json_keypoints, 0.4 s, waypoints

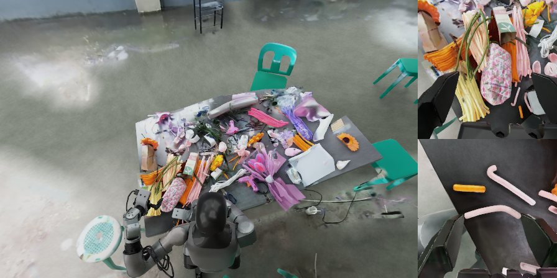R 102 156 25, 6 37 -93, 99 -15 0, 62. L 152 288 256, 75 -27 -60, -32 -95 3, 82. Camera -109 14 1199, 54 3 -84, 6 -100 0
{"right": {"points": [94.8, 111.4, 136.3, 61.3, 161.8, 24.8, 142.8, 149.3, 25.1]}, "left": {"points": [62.0, 320.4, 328.2, 135.8, 240.0, 256.9, 168.2, 336.4, 254.3]}}

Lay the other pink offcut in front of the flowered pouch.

{"right": {"points": [92.4, 112.2, 123.2, 51.7, 162.8, 11.7, 145.6, 148.4, 11.4]}, "left": {"points": [62.1, 320.4, 328.2, 135.7, 239.9, 256.8, 168.3, 336.3, 254.3]}}
